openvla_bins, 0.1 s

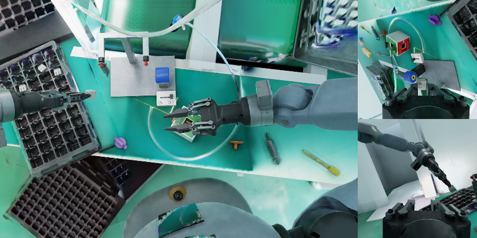R -25 9 903, -99 14 8, -8 -85 51, 31. L -242 -61 973, 74 -16 65, -67 -18 72, 17. Camera 1129, 0 -18 -98

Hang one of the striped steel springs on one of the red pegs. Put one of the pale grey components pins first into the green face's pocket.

129 128 129 128 128 128 80 136 132 123 123 139 120 6
